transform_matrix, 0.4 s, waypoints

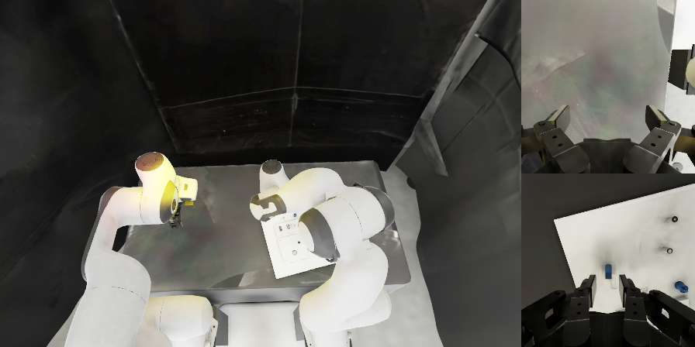R 448 -76 65, 0 0 -100, -4 -100 0, 28. L 331 248 311, 1 2 -100, -100 3 -1, 85. Camera -85 -27 1222, 52 -1 -85, -5 -100 -2
right matrix: 0.999 -0.041 0.000 0.448 -0.041 -0.999 0.002 -0.076 0.000 -0.002 -1.000 0.065; gripper: 0.028
left matrix: -0.027 -1.000 0.011 0.331 -0.999 0.027 0.019 0.248 -0.019 -0.010 -1.000 0.311; gripper: 0.085

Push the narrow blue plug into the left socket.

right matrix: 0.999 -0.038 -0.002 0.451 -0.038 -0.999 0.007 -0.077 -0.003 -0.007 -1.000 0.040
